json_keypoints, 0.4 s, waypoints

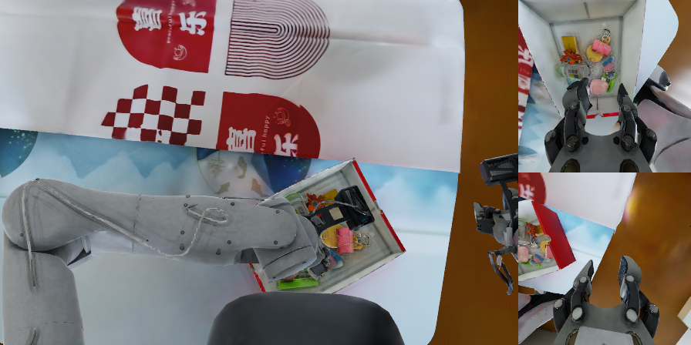R 377 -355 192, 48 15 -87, 29 -96 0, 46. L 283 -66 157, 6 -31 -95, -86 -50 11, 47. Camera 189 32 1287, 19 2 -98, 8 -100 0
{"right": {"points": [319.7, -372.4, 296.5, 367.3, -323.2, 192.5, 386.7, -386.5, 192.5]}, "left": {"points": [276.0, -28.1, 270.8, 254.0, -82.2, 160.8, 311.3, -48.9, 153.2]}}

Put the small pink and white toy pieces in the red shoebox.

{"right": {"points": [319.9, -372.5, 296.5, 367.6, -323.4, 192.5, 386.8, -386.4, 192.5]}, "left": {"points": [287.6, 71.6, 290.6, 290.4, 3.2, 186.6, 347.0, 38.6, 186.2]}}
